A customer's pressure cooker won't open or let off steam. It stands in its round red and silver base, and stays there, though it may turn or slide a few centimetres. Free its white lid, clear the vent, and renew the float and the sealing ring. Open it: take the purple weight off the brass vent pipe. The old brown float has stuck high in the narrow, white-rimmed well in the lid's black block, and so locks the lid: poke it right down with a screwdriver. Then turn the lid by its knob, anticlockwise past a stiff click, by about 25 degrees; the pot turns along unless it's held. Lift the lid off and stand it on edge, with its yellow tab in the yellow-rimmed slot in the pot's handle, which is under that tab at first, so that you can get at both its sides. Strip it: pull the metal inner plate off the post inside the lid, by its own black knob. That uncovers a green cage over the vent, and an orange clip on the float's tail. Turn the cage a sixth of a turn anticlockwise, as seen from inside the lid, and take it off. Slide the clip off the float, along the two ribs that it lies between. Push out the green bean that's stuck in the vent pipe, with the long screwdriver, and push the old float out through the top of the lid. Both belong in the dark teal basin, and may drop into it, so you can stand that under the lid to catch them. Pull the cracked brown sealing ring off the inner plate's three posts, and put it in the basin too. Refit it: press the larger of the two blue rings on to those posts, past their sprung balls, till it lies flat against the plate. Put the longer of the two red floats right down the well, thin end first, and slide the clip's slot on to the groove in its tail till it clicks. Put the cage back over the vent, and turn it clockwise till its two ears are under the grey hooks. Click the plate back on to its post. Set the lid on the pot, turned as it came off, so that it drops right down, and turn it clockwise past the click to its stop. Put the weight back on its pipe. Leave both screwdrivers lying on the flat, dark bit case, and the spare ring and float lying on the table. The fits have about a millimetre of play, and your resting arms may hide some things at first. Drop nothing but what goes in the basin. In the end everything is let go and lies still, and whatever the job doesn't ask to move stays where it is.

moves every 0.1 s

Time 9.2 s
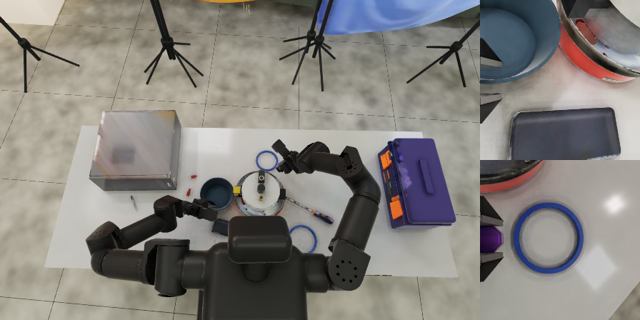C568 R544839383474593526569499572028e590721324 L462844329548586518476533408029e384749269

R506521503499495500490 L500499502
R505520503500496500490e495519498 L500499502
R505519501499497500490e496518497 L500498502
R502515501499498501490 L500498502
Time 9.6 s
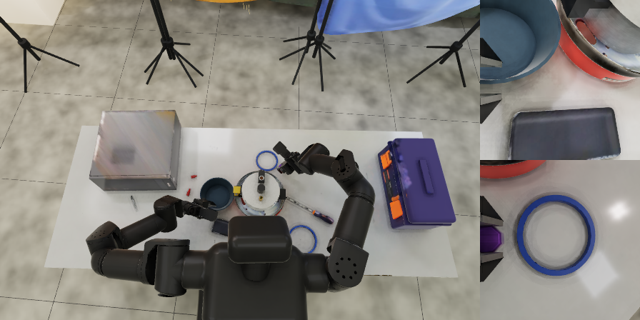C568 R547846384472593524565500576028e588727324 L462844329548586518476532408029e384749270

R501510502500498500490 L500499502
R500509500 L500499502
R500508500 L500499502
R500509499
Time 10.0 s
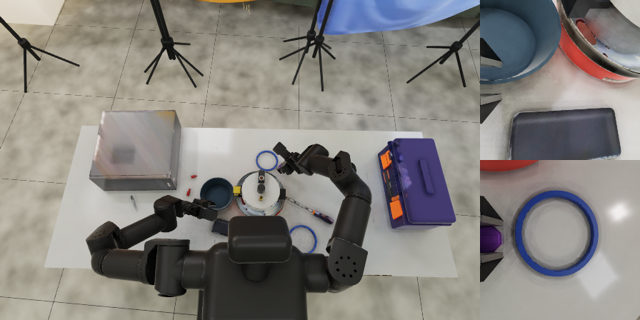C568 R547849385472593524564500577028e586730324 L462844329548586518476532408029e384749270

R500509499
R500509499 L500498501
R500507499
R500504499500499500514
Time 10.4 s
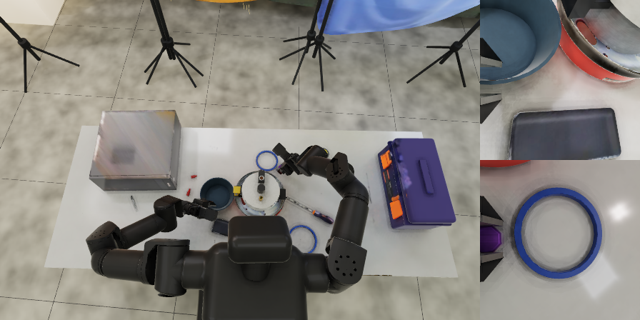C568 R546851385472593523564500577028e585732323 L462844329548586518476532408029e384749270

R500502499500499500514
R501501499500500500512
R501501499
R501501499
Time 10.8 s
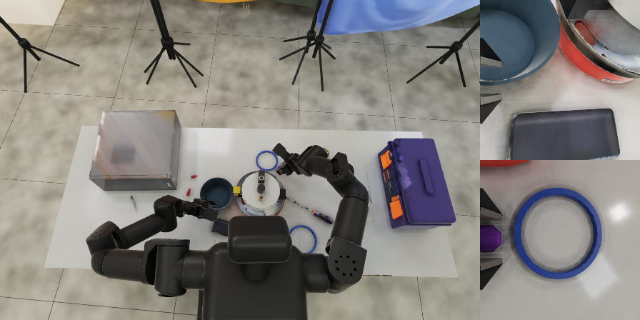C568 R546851385472593523564500577041e586731323 L462844329548586518476533408029e383748269

R500502499
R500502499
R501501499
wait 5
R505483493501497501500 L489483498500501501500
R509465488501495503500 L478466496500503502500
R516467484502493505532 L468476499501505504500
R518478480503491506532 L465494500501507505500
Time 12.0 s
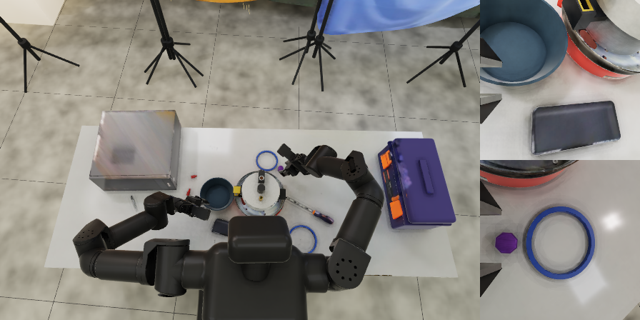C568 R550841379465591523556501583059e596723321 L453835329547587516470532410029e379738269

R522488473502490506522 L462503501500508506500
R515492483501494504506 L473503503500505504500
R510492485501495504500 L473503504501505504500
R507488481502491506500 L467503502500507506500
